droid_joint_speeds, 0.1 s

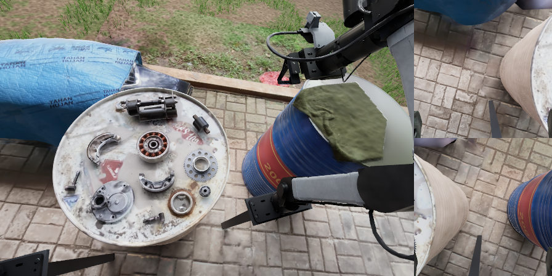R joints -12 76 94 -84 -6 -12, 268 -416 290, 41 3 -91, 4 -100 -2, 97. L joints 10 76 93 -82 5 12, 276 413 291, 43 -1 -90, -5 -100 -1, 97. Camera -30 -51 613, 44 -23 -87, -25 -96 12

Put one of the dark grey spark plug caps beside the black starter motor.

[0.24, -0.18, -0.22, -0.02, -0.03, -0.07, 0.05, -0.33, -0.08, -0.31, 0.18, -0.06, -0.10, 0.07]
